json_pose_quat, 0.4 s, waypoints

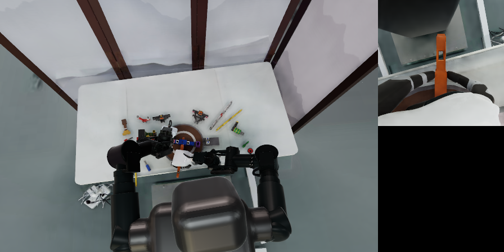R 281 69 37, -24 7 -97, 21 98 2, 14, tips -29 134 182, -34 166 190, -34 130 137, -57 133 135, -75 133 133. L 423 89 35, -38 -15 -91, 89 -34 -31, 21, tips 47 130 181, 53 167 189, 48 129 136, 70 130 131, 89 132 128. Camera 40 19 1244, 36 -2 -93, -8 -100 -2
{"right": {"position": [0.281, 0.069, 0.037], "rotation": [0.121, -0.105, -0.987, -0.023], "gripper": 0.014, "thumb": [-0.029, 0.134, 0.182], "index": [-0.034, 0.166, 0.190], "middle": [-0.034, 0.130, 0.137], "ring": [-0.057, 0.133, 0.135], "little": [-0.075, 0.133, 0.133]}, "left": {"position": [0.423, 0.089, 0.035], "rotation": [0.053, -0.792, -0.573, 0.201], "gripper": 0.021, "thumb": [0.047, 0.130, 0.181], "index": [0.053, 0.167, 0.189], "middle": [0.048, 0.129, 0.136], "ring": [0.070, 0.130, 0.131], "little": [0.089, 0.132, 0.128]}}

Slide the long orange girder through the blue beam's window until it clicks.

{"right": {"position": [0.288, 0.068, 0.036], "rotation": [0.122, -0.105, -0.987, -0.022], "gripper": 0.000}, "left": {"position": [0.424, 0.089, 0.035], "rotation": [0.053, -0.792, -0.574, 0.201], "gripper": 0.000, "thumb": [0.047, 0.129, 0.181], "ring": [0.069, 0.130, 0.131]}}
